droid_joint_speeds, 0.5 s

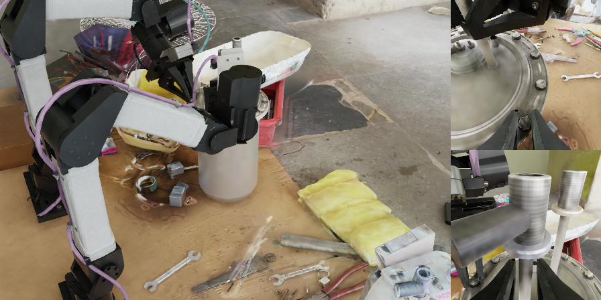R joints 10 88 53 28 -64 -8, 358 29 298, 26 96 -5, 96 -26 4, 17. L joints 7 88 77 -69 56 77, 306 84 252, 19 -81 -55, -97 -23 0, 11. Camera -86 -905 859, 35 74 -58, 90 -44 0

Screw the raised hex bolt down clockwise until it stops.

[0.00, 0.00, 0.00, 0.00, 0.00, 0.00, 1.00, -0.02, -0.16, -0.12, 0.31, -0.13, -0.44, 0.71]
